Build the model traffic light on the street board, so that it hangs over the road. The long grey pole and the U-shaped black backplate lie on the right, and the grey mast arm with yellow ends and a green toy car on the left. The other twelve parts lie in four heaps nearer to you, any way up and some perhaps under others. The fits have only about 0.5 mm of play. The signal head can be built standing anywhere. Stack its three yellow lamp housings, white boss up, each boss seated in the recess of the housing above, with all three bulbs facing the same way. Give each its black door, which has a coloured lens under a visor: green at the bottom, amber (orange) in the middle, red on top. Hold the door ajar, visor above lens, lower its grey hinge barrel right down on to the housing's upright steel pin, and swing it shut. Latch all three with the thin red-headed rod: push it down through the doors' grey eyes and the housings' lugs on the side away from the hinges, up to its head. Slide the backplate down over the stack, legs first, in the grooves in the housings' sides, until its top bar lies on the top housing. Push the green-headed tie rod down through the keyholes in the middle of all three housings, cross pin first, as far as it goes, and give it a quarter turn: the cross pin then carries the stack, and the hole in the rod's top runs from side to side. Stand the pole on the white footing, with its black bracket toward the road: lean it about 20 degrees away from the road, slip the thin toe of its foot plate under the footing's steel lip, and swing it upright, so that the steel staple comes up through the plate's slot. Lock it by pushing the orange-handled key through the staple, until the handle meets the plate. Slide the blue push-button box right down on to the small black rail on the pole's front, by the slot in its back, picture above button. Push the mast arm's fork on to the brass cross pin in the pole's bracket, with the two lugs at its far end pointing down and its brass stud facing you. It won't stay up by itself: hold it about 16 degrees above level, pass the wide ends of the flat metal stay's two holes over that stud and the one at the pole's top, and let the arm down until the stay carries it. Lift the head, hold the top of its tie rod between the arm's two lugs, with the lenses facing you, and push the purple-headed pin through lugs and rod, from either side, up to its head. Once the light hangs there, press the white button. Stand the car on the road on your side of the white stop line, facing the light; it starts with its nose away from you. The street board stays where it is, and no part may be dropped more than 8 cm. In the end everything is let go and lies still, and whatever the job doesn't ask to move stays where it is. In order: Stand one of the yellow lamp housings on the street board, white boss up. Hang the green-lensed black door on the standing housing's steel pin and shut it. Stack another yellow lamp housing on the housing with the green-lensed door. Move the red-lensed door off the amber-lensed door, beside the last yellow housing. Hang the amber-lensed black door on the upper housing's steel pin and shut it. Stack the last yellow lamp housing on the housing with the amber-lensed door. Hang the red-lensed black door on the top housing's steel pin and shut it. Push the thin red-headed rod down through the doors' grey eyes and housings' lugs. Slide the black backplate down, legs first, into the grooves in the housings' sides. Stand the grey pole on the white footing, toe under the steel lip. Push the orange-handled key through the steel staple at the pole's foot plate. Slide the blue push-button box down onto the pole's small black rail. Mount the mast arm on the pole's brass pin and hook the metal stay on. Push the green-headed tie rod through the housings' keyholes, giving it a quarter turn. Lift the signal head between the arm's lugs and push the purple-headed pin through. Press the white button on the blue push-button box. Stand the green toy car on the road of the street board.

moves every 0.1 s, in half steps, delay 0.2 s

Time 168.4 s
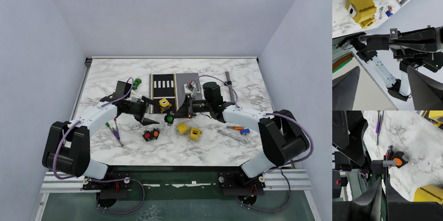C560 R511678345407535514538582543003 L497674345583555510527445579070

R500504500 L498514496493502495500
R500504500 L501514497494502496500
R500504500 L502512499
R500504500 L502506499
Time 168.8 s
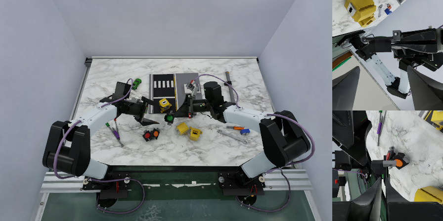C560 R511678345407535514537581545004 L496675344585552509526445580070

R500504500
R500504500
R500504500
R500504500
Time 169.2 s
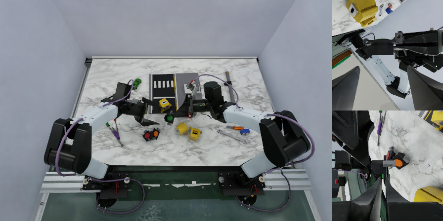C560 R511678345407535514538581545004 L497676344585552508526446580070

hold
hold
hold
hold
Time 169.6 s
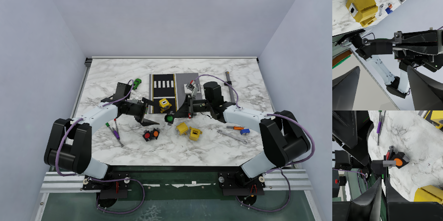C560 R511678345408535514538581544004 L497676344585552508526446580070

L516506506
L531510509502498499500
L545520509
L552530506
L543534501500498504500
